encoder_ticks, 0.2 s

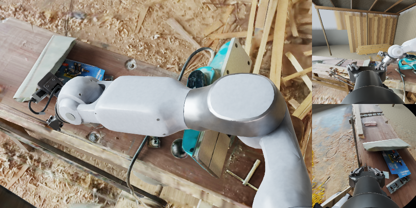R joints -156 -91 96 66 110 -35 13, 564 209 11, 31 40 -87, 79 -61 0, 18. L joints 100 -62 -73 -136 -41 33 21, 420 330 258, 93 -26 -25, -26 -96 0, 90. Camera 121 -26 941, 44 -4 -90, -10 -100 0
271,1015,3143,2803,3299,1654,2192,18,3184,1345,1216,506,1577,2428,2284,90

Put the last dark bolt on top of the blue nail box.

270,1013,3142,2795,3303,1654,2192,0,3184,1345,1216,506,1577,2428,2284,90
